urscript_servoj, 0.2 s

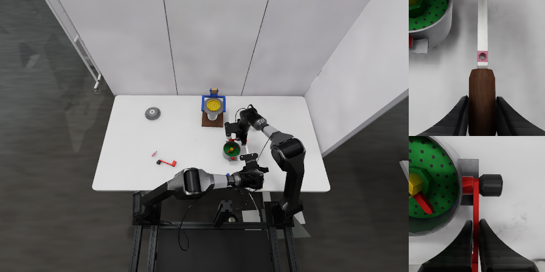R joints 25 119 -85 2 61 -73, 363 -129 69, -1 7 -100, 100 10 -1, 5. L joints -81 133 -107 36 59 -106, 194 -180 74, 51 -13 -85, 10 -97 21, 24. Camera -151 46 1043, 47 0 -88, 2 -100 1
servoj([0.4368, 2.0746, -1.4875, 0.0292, 1.0662, -1.2686]) # right
rq_move(243) # right
servoj([-1.4196, 2.3273, -1.8721, 0.6256, 1.0370, -1.8454]) # left
rq_move(194) # left

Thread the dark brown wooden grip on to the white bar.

servoj([0.4394, 2.0742, -1.4867, 0.0253, 1.0635, -1.2674]) # right
rq_move(255) # right
servoj([-1.3985, 2.3319, -1.8813, 0.6323, 1.0308, -1.8189]) # left
rq_move(202) # left
